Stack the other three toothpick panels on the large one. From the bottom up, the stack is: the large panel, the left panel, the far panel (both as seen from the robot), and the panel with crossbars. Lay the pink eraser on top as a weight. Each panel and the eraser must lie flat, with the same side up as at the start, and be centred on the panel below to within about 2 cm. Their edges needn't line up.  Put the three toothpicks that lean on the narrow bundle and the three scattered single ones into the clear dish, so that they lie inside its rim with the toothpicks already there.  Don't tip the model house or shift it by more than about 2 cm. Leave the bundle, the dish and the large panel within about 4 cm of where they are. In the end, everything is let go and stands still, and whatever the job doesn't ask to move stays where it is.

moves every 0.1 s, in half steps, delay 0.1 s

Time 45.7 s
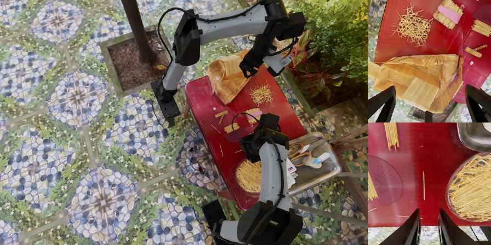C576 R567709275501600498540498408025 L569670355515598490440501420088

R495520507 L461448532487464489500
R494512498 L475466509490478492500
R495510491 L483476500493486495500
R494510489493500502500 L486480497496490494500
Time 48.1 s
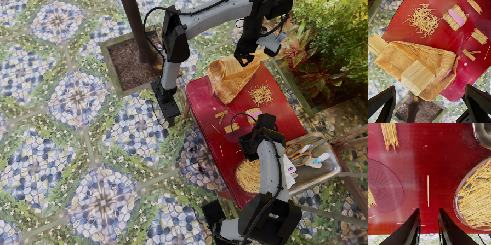C576 R567714275499600497539498408025 L563663359521597488454499411088

R502556507
R503546510
R504530512507502498500
R504526512507502498500
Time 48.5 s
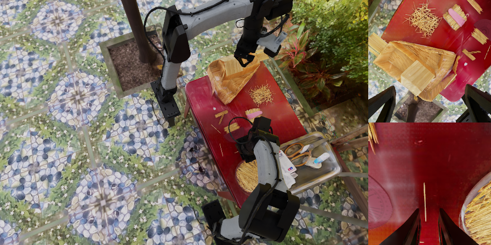C576 R566722275499600496539497408025 L563664359520597487454498411088

R503524508
R500522504
R500520500503500499495
R500520500503500499495
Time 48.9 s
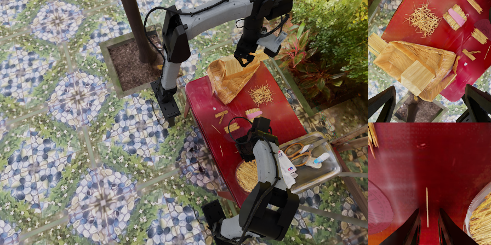C576 R567723275500600497538497408023 L563664359520597487454498411088

R500520500502500501494
R499520502502500501494
R498520499502500501494
R498520499502500501494
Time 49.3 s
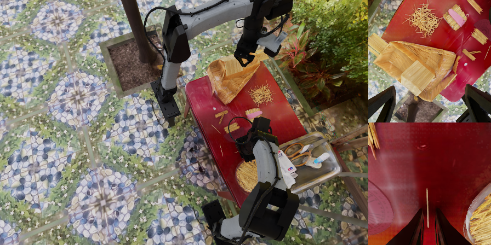C576 R567723276500600498538498408015 L563664359521597487454498411088

R498520499502500501494
R498520499502500501495
R497520497499500502495
R497520497499500502495
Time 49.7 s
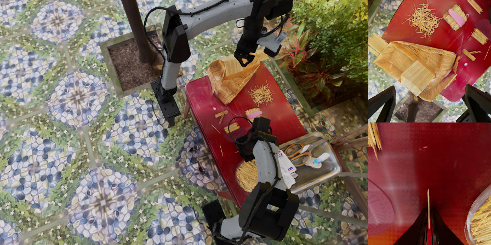C576 R567723276500600499538499408007 L563664359521597487454498411088

R498520493497500501495
R498520493
R498520493
R498520493
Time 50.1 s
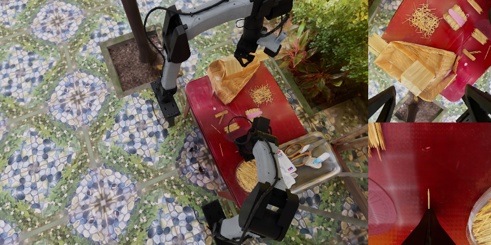C576 R567723276500600499538499408000 L563664359521597487454498411088

R498520493
R500508496497500501507
R500496500
R500474500
R501452503
R506440485
R509434467
R509444467
